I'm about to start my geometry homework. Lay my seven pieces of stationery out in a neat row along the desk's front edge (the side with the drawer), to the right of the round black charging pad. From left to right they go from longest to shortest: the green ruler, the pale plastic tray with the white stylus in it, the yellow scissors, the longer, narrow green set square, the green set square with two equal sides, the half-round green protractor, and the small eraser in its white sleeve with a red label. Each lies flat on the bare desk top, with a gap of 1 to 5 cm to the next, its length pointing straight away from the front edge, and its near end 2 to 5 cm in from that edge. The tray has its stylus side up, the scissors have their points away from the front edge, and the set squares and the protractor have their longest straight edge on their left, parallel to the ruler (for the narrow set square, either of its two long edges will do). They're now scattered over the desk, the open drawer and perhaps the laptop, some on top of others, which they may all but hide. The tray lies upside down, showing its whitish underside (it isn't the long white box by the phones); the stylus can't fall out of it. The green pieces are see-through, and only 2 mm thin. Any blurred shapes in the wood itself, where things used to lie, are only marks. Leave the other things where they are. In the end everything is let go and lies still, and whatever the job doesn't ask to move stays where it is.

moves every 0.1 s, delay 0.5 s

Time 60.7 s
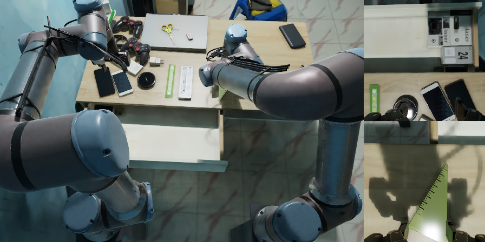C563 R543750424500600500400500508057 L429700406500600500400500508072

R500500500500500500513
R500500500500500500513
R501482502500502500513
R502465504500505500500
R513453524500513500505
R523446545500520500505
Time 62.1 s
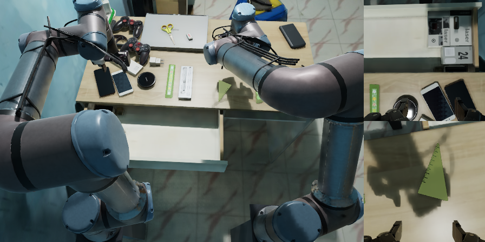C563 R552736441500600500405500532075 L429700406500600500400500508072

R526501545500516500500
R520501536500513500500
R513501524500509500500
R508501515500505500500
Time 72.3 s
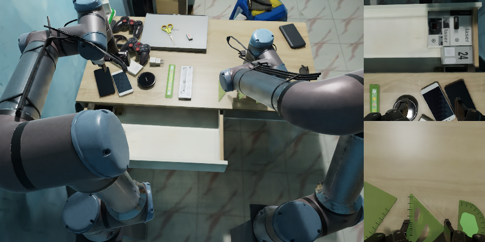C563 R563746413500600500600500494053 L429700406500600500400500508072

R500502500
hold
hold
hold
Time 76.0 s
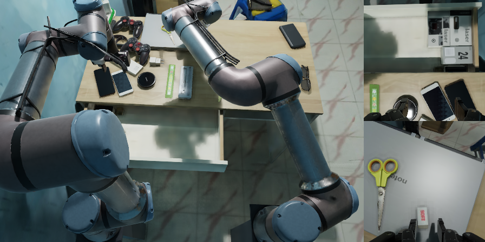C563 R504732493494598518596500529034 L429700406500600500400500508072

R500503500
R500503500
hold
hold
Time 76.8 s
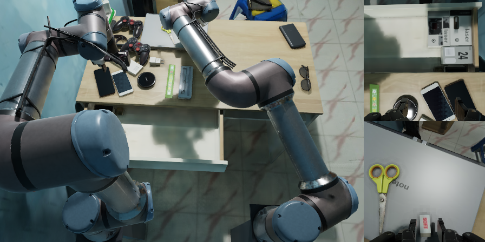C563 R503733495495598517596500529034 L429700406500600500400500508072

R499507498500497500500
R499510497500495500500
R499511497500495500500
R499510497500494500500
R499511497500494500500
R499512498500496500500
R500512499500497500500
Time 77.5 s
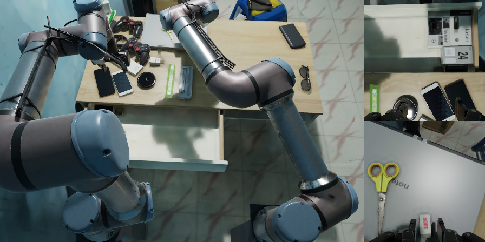C563 R503735494495598517595500530034 L429700406500600500400500508072

R500512500
R500513500
R500510500
R500508500
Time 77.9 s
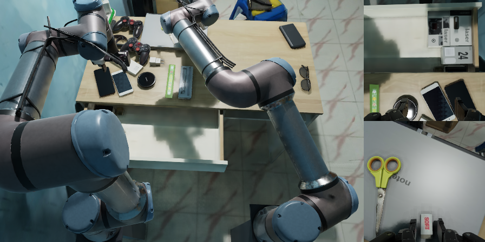C563 R502738493494598516594500535034 L429700406500600500400500508072

R500506500
R500503500
hold
hold
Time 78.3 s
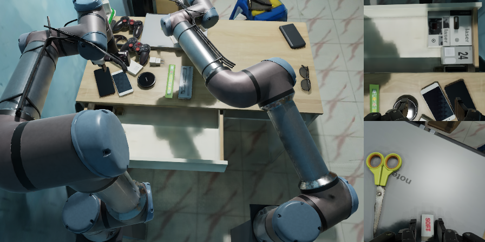C563 R502741493493598516593500536034 L429700406500600500400500508072

hold
hold
hold
hold
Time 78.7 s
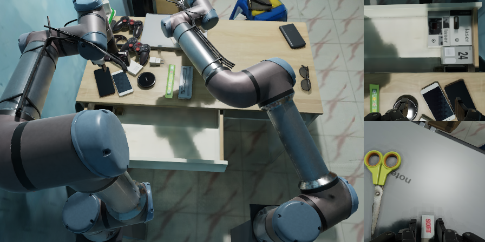C563 R502742493494598516593500536034 L429700406500600500400500508072

R501500500500500500472
R501500500500500500472
R501500500500500500472
hold
R500499500501500500480
R500499500501500500488
R500490500500500500482
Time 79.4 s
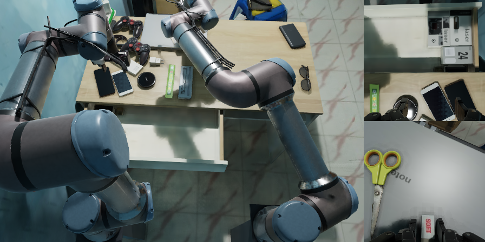C563 R502742493494598516593500536034 L429700406500600500400500508072

R500481500500500500482
R500470500500500500482
R500461501
R500466501
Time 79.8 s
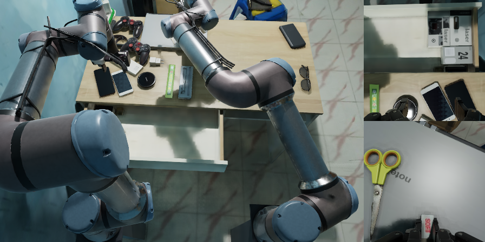C563 R502743493493598516593500536018 L429700406500600500400500508072

R500473501
R500483500
R500489500
R500492500
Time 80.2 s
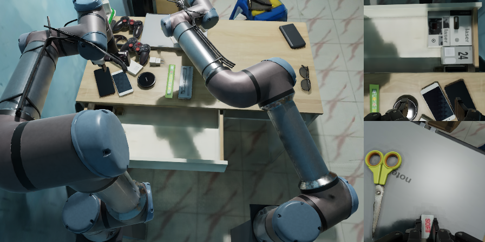C563 R502739493494599516593500536018 L429700406500600500400500508072

R500494500
R499495501
R499497501
hold
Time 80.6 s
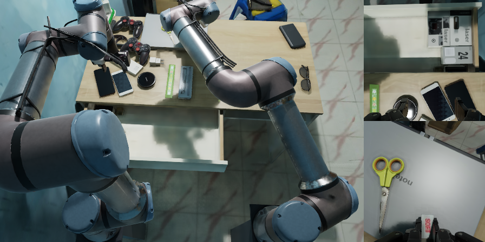C563 R502734493494598516593500536018 L429700406500600500400500508072

hold
R500502500
R500503499
R500504499
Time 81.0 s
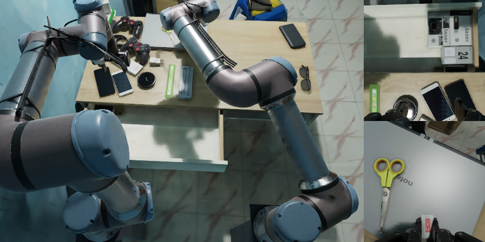C563 R502733493493598516593500536018 L429700406500600500400500508072

R500504499
R500503499
hold
hold
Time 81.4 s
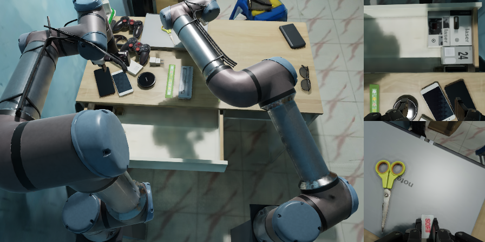C563 R502732493493598517593500536018 L429700406500600500400500508072

hold
hold
hold
hold
R510492491
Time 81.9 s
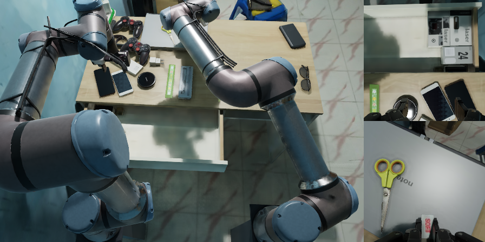C563 R502733493493598516593500536018 L429700406500600500400500508072

R521486482
R539485464
R555485450
R568491438500501500490
R575494429500502500490
R580496425500505500490
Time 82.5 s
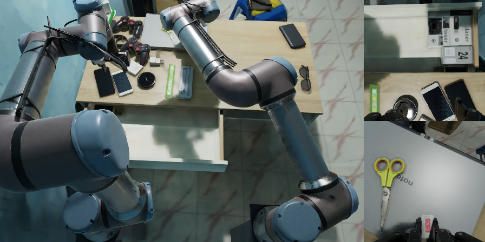C563 R503733492494598516593500536018 L429700406500600500400500508072

R582498423500508500490
R582498422500510500490
R583499422501512500490
R583499422501513500490
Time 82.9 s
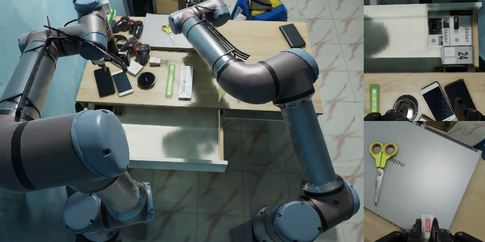C563 R516729480494598516593500536018 L429700406500600500400500508072

R583499422501513500490
R583499422500513500490
R582499423500513500490
R582499423500513500490
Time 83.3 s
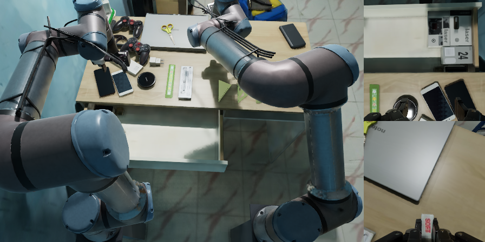C563 R535729462495598516596500530018 L429700406500600500400500508072

R582499423500513500490
R582499423500513500490
R582499423500514500490
R579503425500513500490
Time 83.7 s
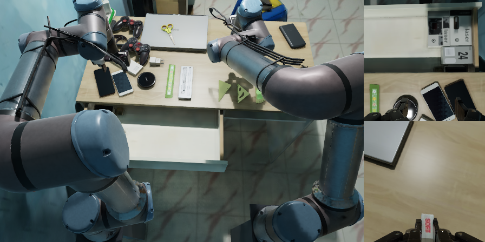C563 R555729443496598517598500519018 L429700406500600500400500508072

R576507428500513500490
R564520439500512500490
R554532449500511500490
R538541464500508500490
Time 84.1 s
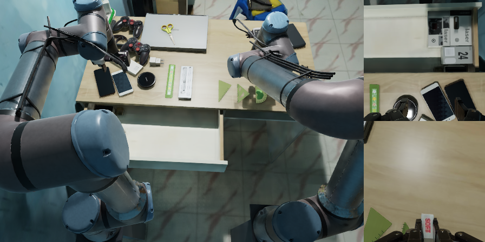C563 R575729425498598517600500508018 L429700406500600500400500508072

R526546476500506500490
R516543486500504500490
R509538492
R505529495
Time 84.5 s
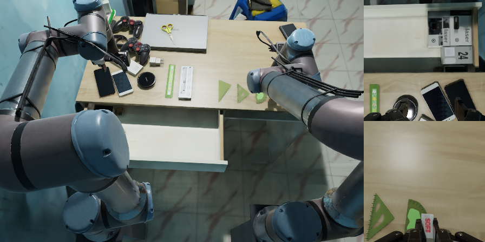C563 R592732408500598517600500498018 L429700406500600500400500508072

R503521497
R502514498
R501508499
R501505500
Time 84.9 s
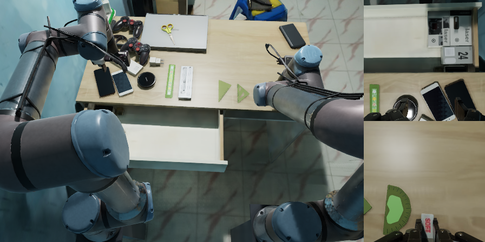C563 R597742403501598518600500493018 L429700406500600500400500508072

R501503500
hold
hold
hold
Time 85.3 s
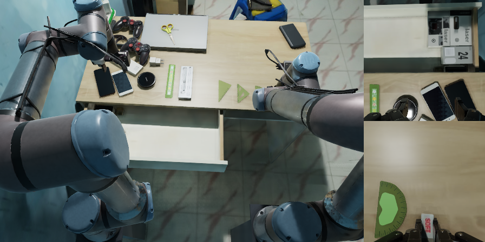C563 R598747402501598518600500492018 L429700406500600500400500508072

hold
hold
hold
hold
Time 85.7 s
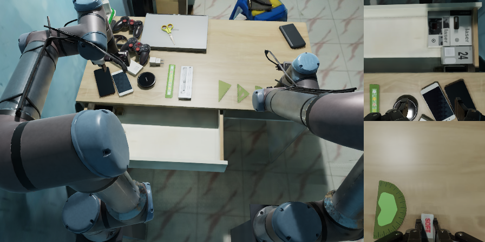C563 R598747402501598517600500492018 L429700406500600500400500508072

R500499500500500500514 L507505515499514500500
R500500500500500500513 L514510529498528500500
R500499500500500500513 L522515545498543501483
R500499500500500500513 L527519555497553501483
R500484500500500500513 L531521561497559502483
R500469500 L532523565498562502490
R498446501499500500500 L533524567498564502494
R497429502497500500500 L534524567498565502500
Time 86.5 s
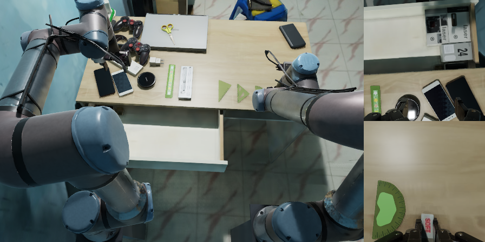C563 R598747402501598517600500492018 L431701410500600499402500522072

R493419503494500500500 L534524568498565503500
R490414504491500500500 L534524568498565503500
R488417504490500501500 L534524568499565503500
R486421505490500501500 L534525568499565503500
